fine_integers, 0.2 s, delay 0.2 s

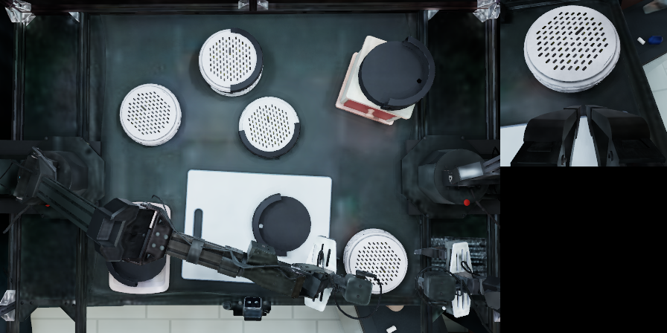R -207 -392 60, 0 41 -91, -100 1 1, 50. L -208 -192 53, -10 -57 -82, -98 18 -1, 4. Camera 2 -5 867, 3 1 -100, 0 -100 -1
-20737,-39156,5967,-19833,20040,4296,5011,-20751,-19186,5286,16810,-20159,5361,393

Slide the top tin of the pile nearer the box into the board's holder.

-20714,-38953,3655,-19815,20030,4292,5044,-20787,-19108,3049,16813,-20131,5371,300
